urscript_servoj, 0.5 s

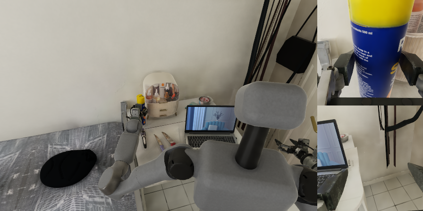R joints -98 65 73 133 39 -35 -25, 416 -338 215, 92 25 -29, 25 -97 -3, 88. L joints 73 -36 -44 -98 -55 17 -5, 584 552 170, 96 14 -26, 14 -99 0, 57. Camera -441 213 1046, 77 16 -62, 20 -98 0
servoj([-1.7153, 1.1401, 1.2771, 2.3293, 0.6721, -0.6057, -0.4435]) # right
rq_move(0) # right
servoj([1.2726, -0.6258, -0.7742, -1.7126, -0.9562, 0.2905, -0.0911]) # left
rq_move(90) # left

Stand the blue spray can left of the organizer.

servoj([1.1280, -0.5975, -0.6792, -1.5701, -0.9527, 0.2750, -0.0297]) # left
rq_move(140) # left
